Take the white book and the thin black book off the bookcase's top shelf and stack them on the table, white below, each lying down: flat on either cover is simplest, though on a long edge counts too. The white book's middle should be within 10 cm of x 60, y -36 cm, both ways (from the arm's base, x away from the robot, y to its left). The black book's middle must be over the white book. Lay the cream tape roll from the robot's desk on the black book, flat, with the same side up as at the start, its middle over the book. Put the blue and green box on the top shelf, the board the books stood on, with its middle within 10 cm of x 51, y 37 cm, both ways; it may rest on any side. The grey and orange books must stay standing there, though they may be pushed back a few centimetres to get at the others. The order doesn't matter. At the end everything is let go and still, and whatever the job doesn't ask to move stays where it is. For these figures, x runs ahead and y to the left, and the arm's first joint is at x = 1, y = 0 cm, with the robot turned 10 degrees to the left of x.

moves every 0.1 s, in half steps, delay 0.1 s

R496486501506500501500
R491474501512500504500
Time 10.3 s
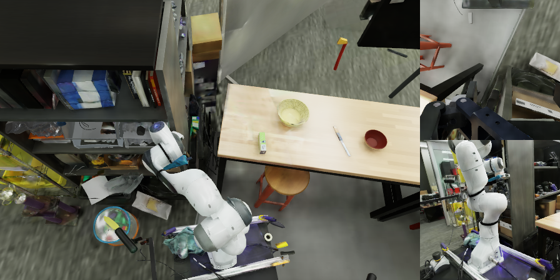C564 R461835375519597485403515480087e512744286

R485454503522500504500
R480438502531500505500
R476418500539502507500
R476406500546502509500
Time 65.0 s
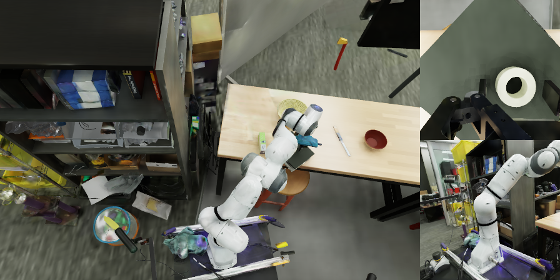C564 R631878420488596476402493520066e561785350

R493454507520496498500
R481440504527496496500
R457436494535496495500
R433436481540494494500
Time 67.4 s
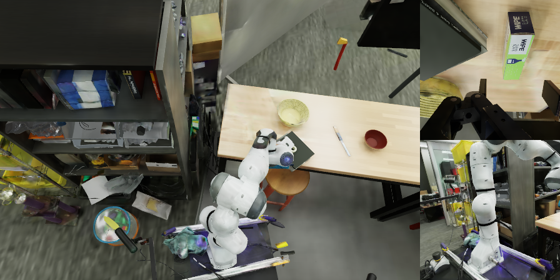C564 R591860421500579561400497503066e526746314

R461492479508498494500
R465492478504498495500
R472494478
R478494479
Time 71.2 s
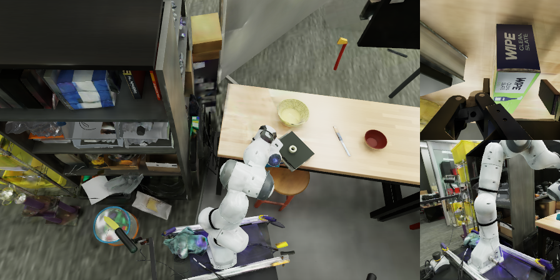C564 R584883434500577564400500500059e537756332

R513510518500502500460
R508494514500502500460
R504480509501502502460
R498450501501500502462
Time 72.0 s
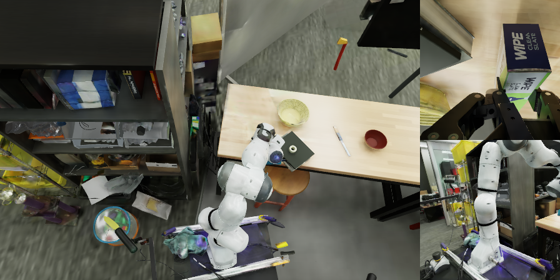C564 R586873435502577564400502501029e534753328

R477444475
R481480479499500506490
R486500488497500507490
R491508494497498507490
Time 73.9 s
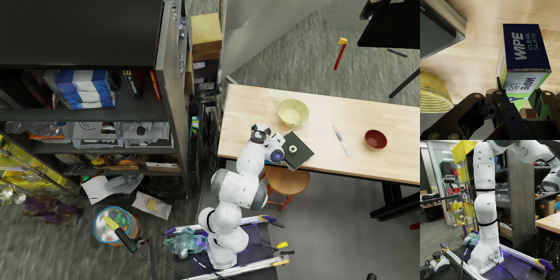C564 R583864431500577564400500501029e528748319

R470474482
R446454469
R425438460
R401418450
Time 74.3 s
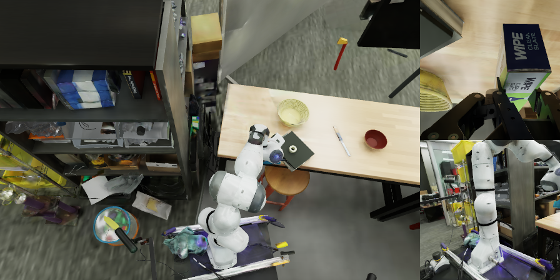C564 R580861429500577564400499501029e525747316

R386406439
R374398430
R371396422500502497490
R372394419
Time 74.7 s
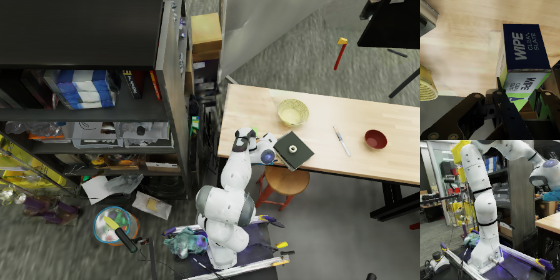C564 R565849423499577564400499500029e512745301

R375396417
R378396417
R382396417502504496490
R386396419504506495490
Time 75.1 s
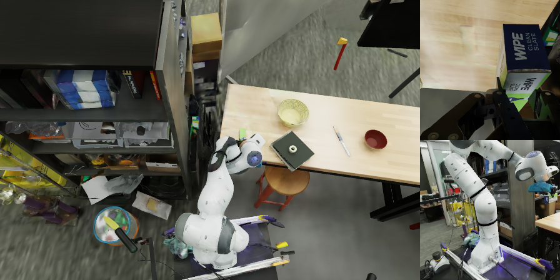C564 R546834414498578563400498500029e494749278

R389396419504506495490
R390396421504506495490
R389396427505504494490
R387394430505504494490
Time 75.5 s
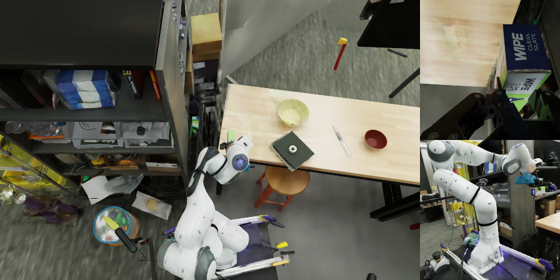C564 R528820403499578562400497502029e478764257

R382394434505502494490e446632406
R379394436505502494490
R375390441507502495490
R375388444505500497490
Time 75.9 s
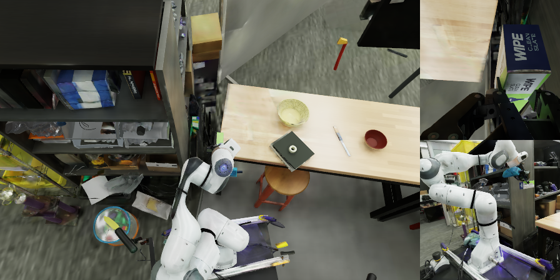C564 R512806392501578563400498504029e470782243

R371388446
R370388448
R368388452e519518475
R365388458e523496484
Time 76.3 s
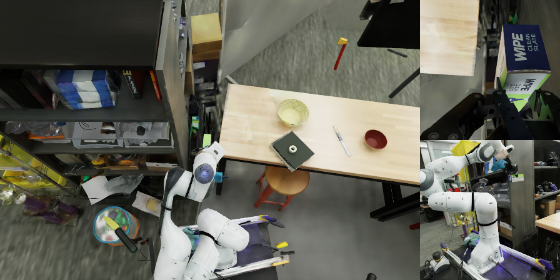C564 R495791382503577564400499505029e469794236

R361388466500496497490
R356390477
R353390486
R350390499e505430535
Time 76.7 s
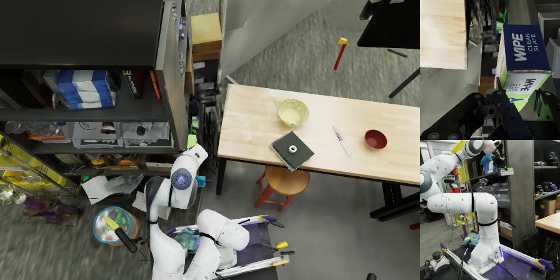C564 R478777373504576565400499506029e471796234

R350388510e502414548
R389416520497494500490
R388414525496494501490
R381408526496494501490
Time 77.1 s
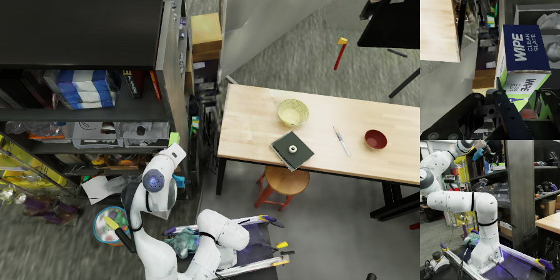C564 R460764370505575566400500507029e470792236

R368402535496494501490
R362398544494492499490e493396593
R379412564494492499490e493396601
R396424581493492500490
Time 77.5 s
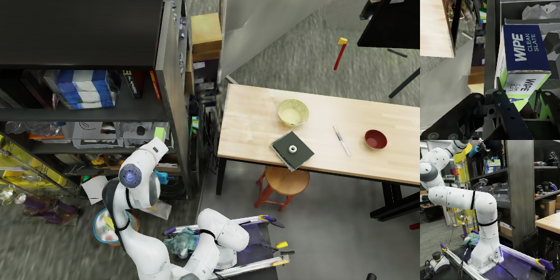C564 R445754372506575566400501509029e468785243

R422440577494490502490
R439452590494490502490
R448462596495488503490
R450466602495488503490
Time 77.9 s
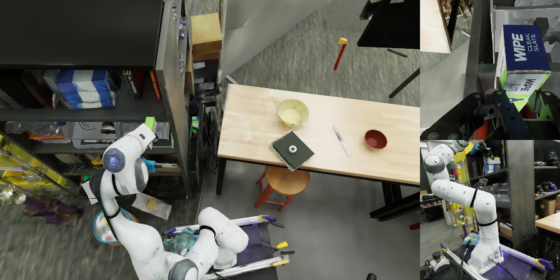C564 R437748381507576565400502509029e465777254

R454470611498488504490
R457472616501488504490
R459474619501488504490
R462474598501488504490e518446581
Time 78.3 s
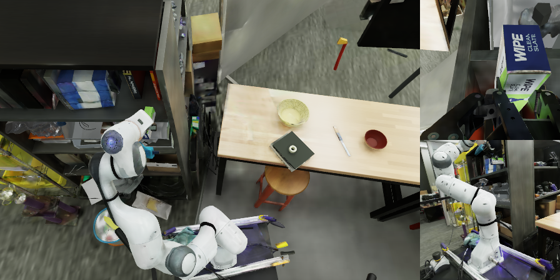C564 R435748392508577564401502510029e463772263

R461476597502488506490e521448581
R462478598502486506490
R461480601500486507490
R466490607500486507490
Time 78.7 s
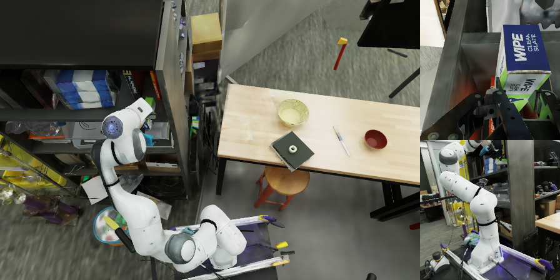C564 R433749405509577564401503510029e463768272

R467494606503488508490
R468490584503488508490
R467498565503488508490
R467500550503488508490
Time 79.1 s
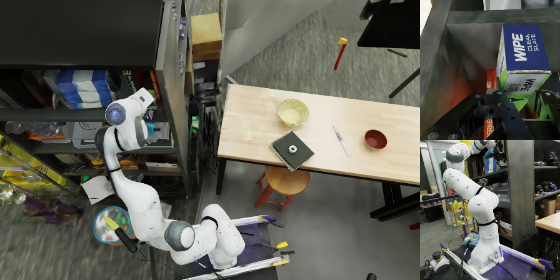C564 R433753419509577563401504510029e462766282

R466502541503488508490
R470504534503488508490
R472504530504488509490
R476504525504488509490
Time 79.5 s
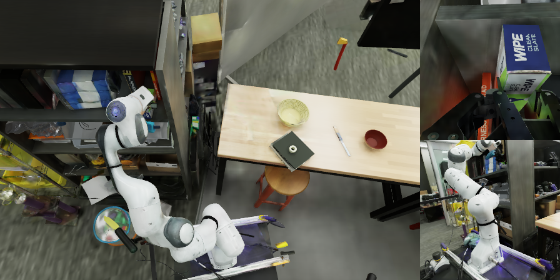C564 R432757423509578562401504510029e461766284

R476504522504488509490
R473504517504488509490
R470504514504488509490
R470508509503486508490
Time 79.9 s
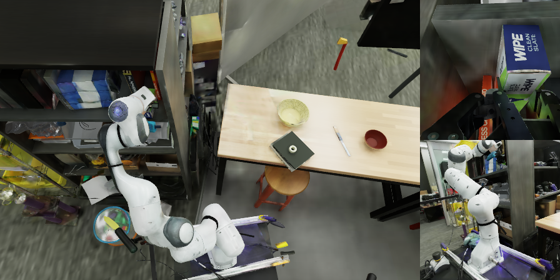C564 R432759425509577563401504510029e461766284

R471510508503488508490
R471510508503488508490
R473510507500488507490
R473510507500488507490
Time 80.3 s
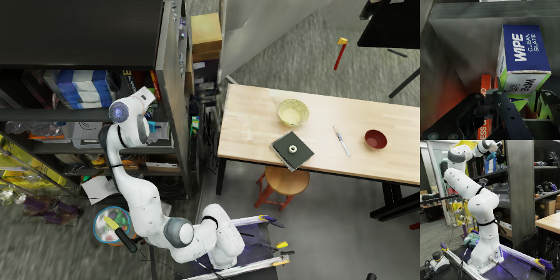C564 R432759425509577564401503510029e461766283

R473510507500488507490
R473510507500488507490
R473510507500488507490
R473510507500488507490
R473510507500488507490
R472510505500488507531
R473508504500488507531
R473508504500488507531
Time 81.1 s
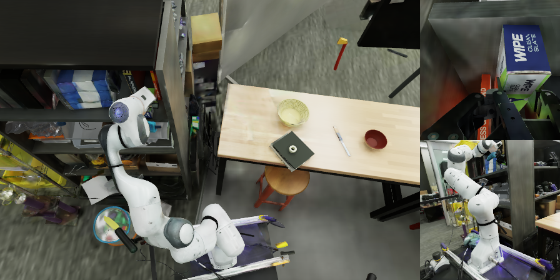C564 R432759425508576564400503509029e461766283

R472500502502488506524
R471480494503488508515
R470464482503488508507
R470442458503488508500
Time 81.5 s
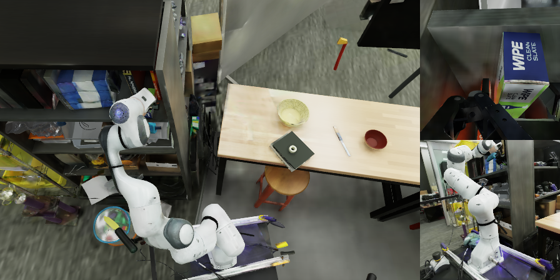C564 R432761424508577563400503509060e462766282

R471426435502490506500
R471414408502490506512
R471410390502490506512
R474418394501490504519
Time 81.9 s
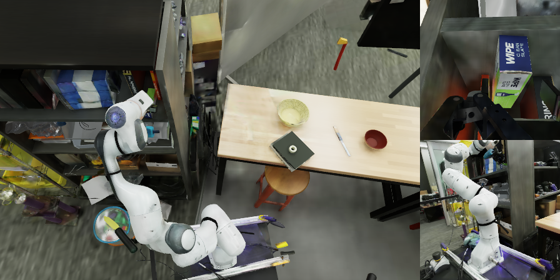C564 R431753415507577563400502508066e463766278

R477432409502492503511
R480446431502492503509
R481458449501492502500e523488484
R484470470500492503500
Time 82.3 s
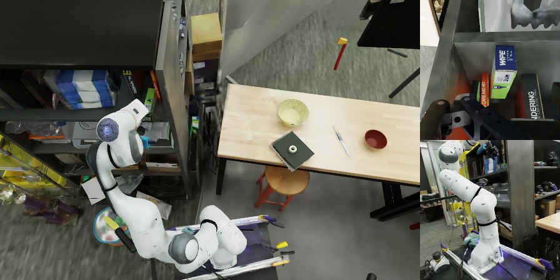C564 R429744400506577564400501508082e465766271

R484472477500492503505
R485474482498492504506
R485472482500490503505
R483472483501490504500
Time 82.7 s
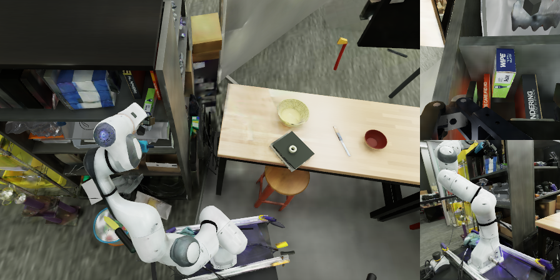C564 R429742395507576564400502509087e467766269

R482474481501490504500
R483476483500490503500
R481476484500490503500
R482476486500492503500
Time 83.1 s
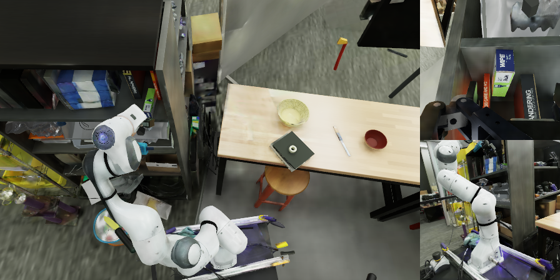C564 R429740392506576564400502508087e467766268

R481478491500492503500
R483482497500490503500
R483484500500490503500
R484484502500490503500
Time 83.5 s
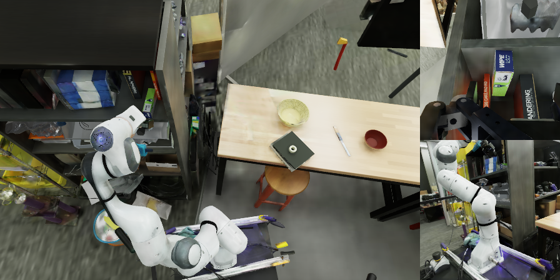C564 R429739391507576564400502509087e467766268

R484484502500490503500
R484484502500490503500
R484484502500490503500
R484484502500490503500
R485486503500490503500
R488490504498492504500
R491494504498492504500
R492498506497492502500
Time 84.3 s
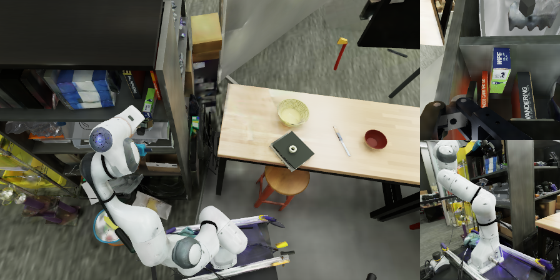C564 R428738390506576565400501507087e468765268

R492498503498494501500
R492500503498494501500
R492500503498494501500
R492500503498494501500
R492500503498494501500
R492500503498494501500
R492500503498494501500
R492500503498494501500
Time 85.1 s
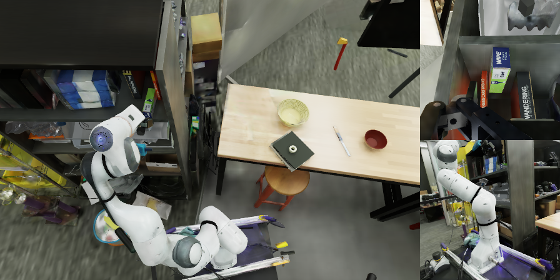C564 R428737390505576565400501507087e468765268

R492500503
R492500503
R492500503
R492500503
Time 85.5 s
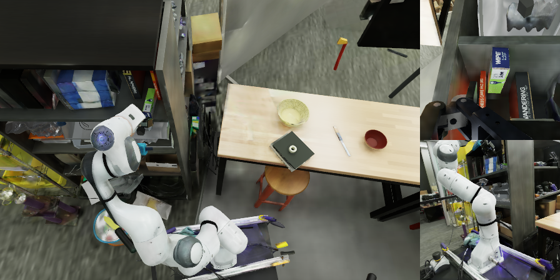C564 R428737390504577564400501505087e469764268

R492502503
R495502503
R495502503
R497500502
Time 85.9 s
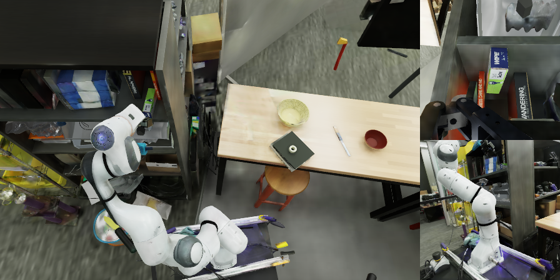C564 R427737391504577564400501505087e469764268

R497500502
R497500502
R498500504
R498500504
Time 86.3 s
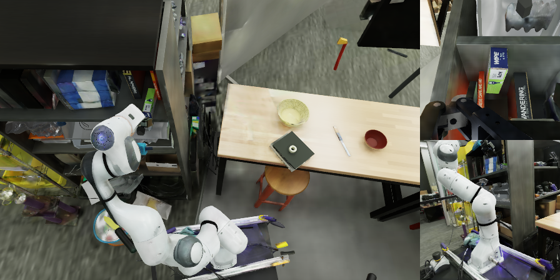C564 R427737390503577564400501504087e469764268

hold
hold
hold
hold
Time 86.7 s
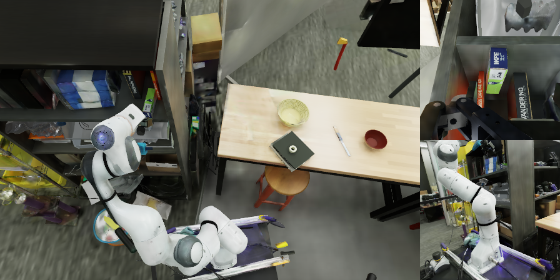C564 R427737391503577564400501504087e469764268

hold
hold
hold
hold
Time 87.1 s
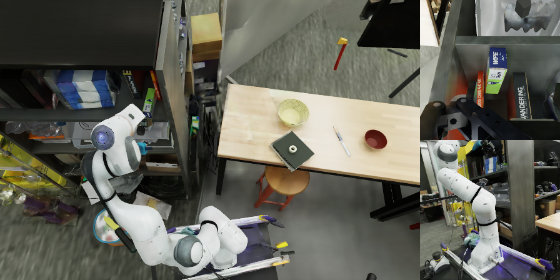C564 R427737391503577564400500504087e469764268

done
